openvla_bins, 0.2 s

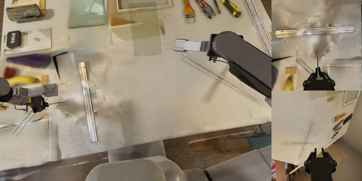R 318 -165 669, 36 -18 91, 14 -96 -25, 22. L -420 67 769, 13 26 96, 18 94 -28, 4. Camera 796, -1 -29 -96

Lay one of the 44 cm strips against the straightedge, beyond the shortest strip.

129 128 130 126 126 130 76 135 128 127 128 128 128 0
